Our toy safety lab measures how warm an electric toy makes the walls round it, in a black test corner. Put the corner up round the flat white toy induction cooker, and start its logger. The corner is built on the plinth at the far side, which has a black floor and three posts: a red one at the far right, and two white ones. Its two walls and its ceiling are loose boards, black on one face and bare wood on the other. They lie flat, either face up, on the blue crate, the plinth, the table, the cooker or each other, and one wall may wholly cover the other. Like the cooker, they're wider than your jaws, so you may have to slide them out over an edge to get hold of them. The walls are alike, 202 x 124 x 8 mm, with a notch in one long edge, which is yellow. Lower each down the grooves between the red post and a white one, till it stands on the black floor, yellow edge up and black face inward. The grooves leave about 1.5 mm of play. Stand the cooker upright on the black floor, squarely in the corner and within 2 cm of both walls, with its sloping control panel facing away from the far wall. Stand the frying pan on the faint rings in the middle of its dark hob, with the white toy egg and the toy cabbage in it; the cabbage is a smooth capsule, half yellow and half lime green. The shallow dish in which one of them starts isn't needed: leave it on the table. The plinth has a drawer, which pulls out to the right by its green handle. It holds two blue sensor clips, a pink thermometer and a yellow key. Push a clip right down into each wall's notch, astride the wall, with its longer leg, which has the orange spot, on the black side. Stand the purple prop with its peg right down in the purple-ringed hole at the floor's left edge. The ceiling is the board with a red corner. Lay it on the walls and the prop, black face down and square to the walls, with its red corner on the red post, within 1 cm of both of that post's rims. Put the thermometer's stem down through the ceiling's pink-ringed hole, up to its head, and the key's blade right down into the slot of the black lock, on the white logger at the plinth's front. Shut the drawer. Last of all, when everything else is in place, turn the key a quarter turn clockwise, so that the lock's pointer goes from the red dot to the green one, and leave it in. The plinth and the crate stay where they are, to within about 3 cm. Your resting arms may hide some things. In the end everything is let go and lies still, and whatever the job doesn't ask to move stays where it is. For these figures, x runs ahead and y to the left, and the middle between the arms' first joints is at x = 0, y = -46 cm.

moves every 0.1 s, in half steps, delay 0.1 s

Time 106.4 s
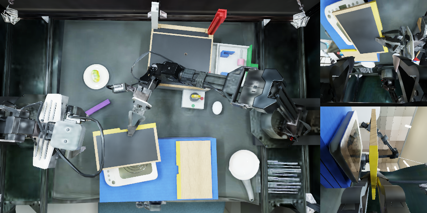C586 R480672237459500409501400500008 L459637244550586489511506599063

L482522543504478501500
L486522534505484503500
L489522529505486505500
L493520524503488503500
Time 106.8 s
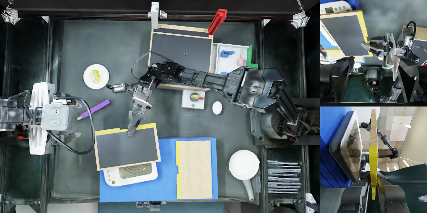C586 R480672237459500409500400500008 L454639252551586498498503600063

L496516519503490503500
L498514517503492503500
L499514515501492504500
L499514515501492504500
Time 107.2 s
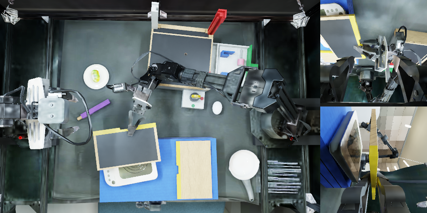C586 R480672237459500409500400500008 L452641255551586503493501600063

L501514514501492504500
L503514512501494504500
L505512505
L507510502
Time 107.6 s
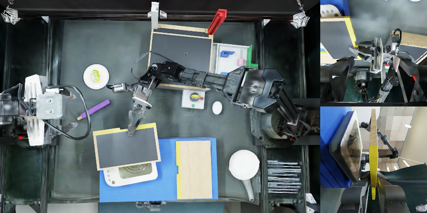C586 R480672237459500409500400500008 L451642258551586505490500599063

L508508500
L508510500
L508510500
L508508498
L508508498
L506506499
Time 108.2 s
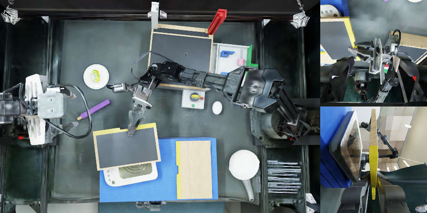C586 R480672237459500409500400500008 L451642258550586506489500599063

L506502499
hold
hold
hold
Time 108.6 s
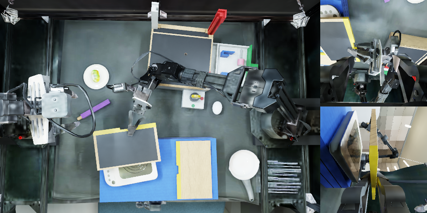C586 R480672237459500409500400500008 L452643258549587506489500599063

hold
R510472526512500499493
R519446555525502500493
R527446578533502502493
R529460586536504504493
R525476570529502501493
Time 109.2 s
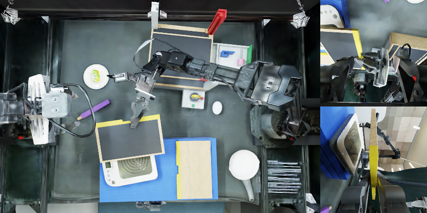C586 R484665246458512410501401487008 L452643258549587506489500599063

R526480564529502501493
R528480567531502501493
R525482560529500501493
R526482568531502501493
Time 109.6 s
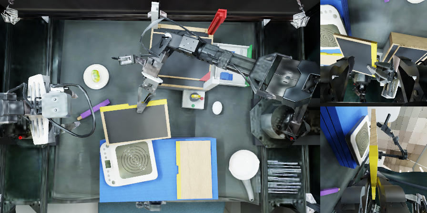C586 R488662256457525413501404471008 L452643258549587506489500599063

R527482572533502500493
R526482564529502501493
R528482567529504501493
R529480571531504501493
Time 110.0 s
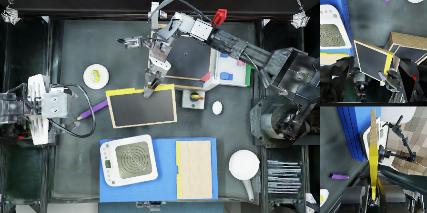C586 R494658269456542421501412453008 L452643258550587506489500599063

R527480563529502501493
R528478567532504503493
R529478571533504502493
R528480565529504501493
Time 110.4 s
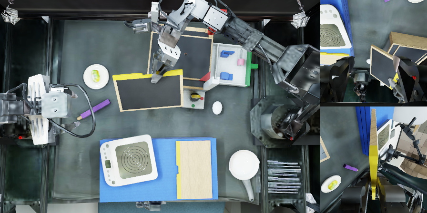C586 R499655280454555430501422438008 L452643258550587506489500599063

R531478569529504501493
R531476571531502501493
R528476567531502501493
R531476569531504501493
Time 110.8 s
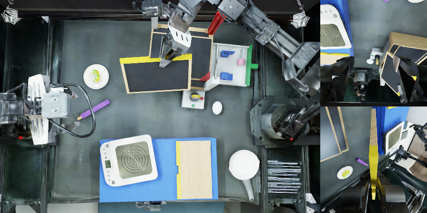C586 R505650291453566441500434425008 L452643258550587506489500599063

R533474570533504502493
R531474569532506503493
R533474568529506501493
R534474572531506501493
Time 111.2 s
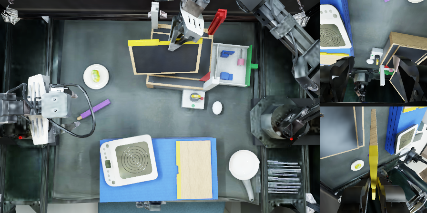C586 R511646302451575455499448414008 L452643258550587506489500599063

R531472569529504501493
R533472570531506501493
R536472572531506501493
R533472570531506501493
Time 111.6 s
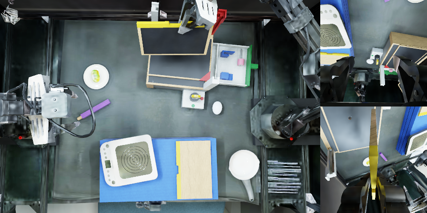C586 R518641313450581470497464407008 L452643258550587506489500599063

R536474572531506499493
R533476568531506499493
R530480565527506500493
R522484550521506501493
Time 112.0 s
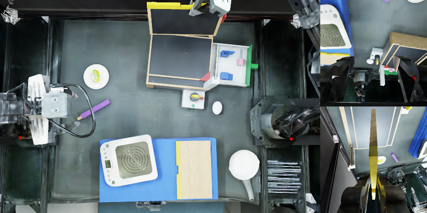C586 R525636324450585485495481402008 L452643258550587506489500599063

R517494543516506500493
R514502540516504500493
R513508536515504501493
R514510532510504500493
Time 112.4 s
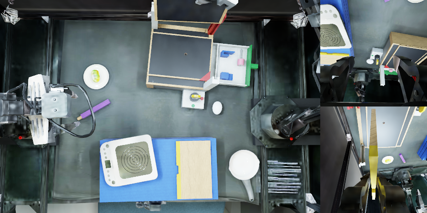C586 R528633330449586495494491401008 L452643258550587506489500599063

R511512528508504498493
R508514525506504499493
R508514523506504499493
R510516524506504499493
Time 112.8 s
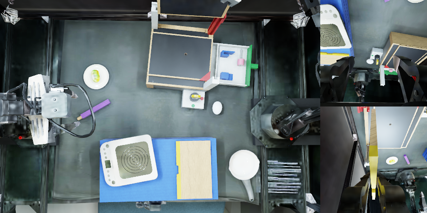C586 R530633333449586500493496400008 L452643258550587506489500599063

R510516524506504499493
R505514519
R501512514
R498512511
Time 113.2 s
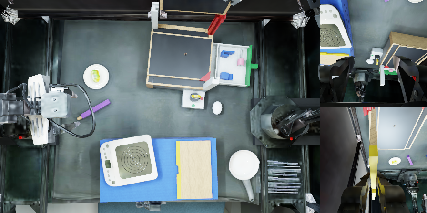C586 R532633335449586503492499400008 L452643258550587506489500599063

R498512509
R498512509
R498512509
R498512509
R497512505
R499512502
